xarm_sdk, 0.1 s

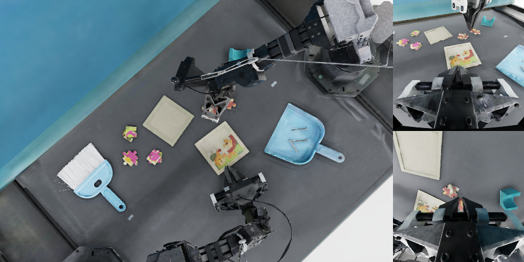R 151 -125 38, 1 3 -100, 46 -89 -2, 7. L -11 -14 16, 84 -28 -47, -32 -95 0, 0. Camera -37 123 1396, 12 -10 -99, -67 -74 0
right.set_servo_cartesian([151.3, -125.0, 37.5, -178.8, -1.6, 27.5])
right.set_gripper_position(87)
left.set_servo_cartesian([-11.0, -14.3, 16.3, 179.8, -62.0, -18.4])
left.set_gripper_position(0)

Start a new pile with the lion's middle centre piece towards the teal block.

right.set_servo_cartesian([162.3, -151.3, 21.6, -179.1, -0.9, 34.6])
right.set_gripper_position(0)
left.set_servo_cartesian([-9.2, -12.4, 12.6, 180.3, -61.4, -18.0])
